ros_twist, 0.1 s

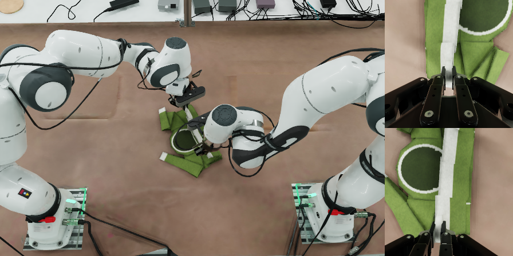R 190 -63 81, 11 9 -99, 45 -89 -4, 12. L 402 23 77, -11 -6 -99, -44 90 -1, 12. Camera -233 20 1125, 45 -2 -89, -3 -100 1

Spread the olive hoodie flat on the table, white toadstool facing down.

right_twist: {linear: {x: 0.028, y: -0.023, z: 0.192}, angular: {x: -0.02, y: -0.04, z: 0.23}}
right_gripper: {position: 0.000}
left_twist: {linear: {x: 0.006, y: 0.027, z: 0.194}, angular: {x: -0.04, y: -0.01, z: 0.22}}
left_gripper: {position: 0.000}
